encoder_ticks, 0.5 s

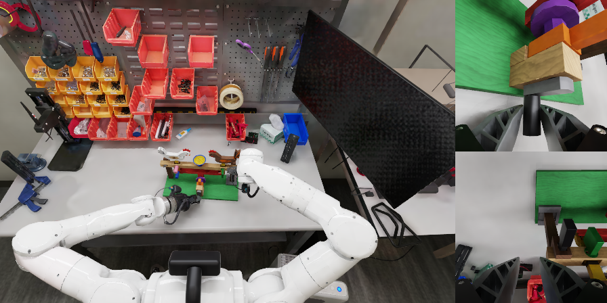R joints 57 -46 -35 -111 1 -28 68, 474 -156 213, 49 -3 -87, 5 100 0, 20. L joints -26 -23 46 -126 -150 4 13, 425 45 34, 47 -64 -61, -3 -70 71, 16. Camera -81 -61 1046, 62 -2 -78, 0 -100 3
2698,1530,1654,784,2059,1734,2827,20,1748,1783,2568,619,342,2091,2198,16

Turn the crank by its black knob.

2698,1530,1654,784,2059,1734,2827,20,1746,1787,2569,616,343,2088,2201,29
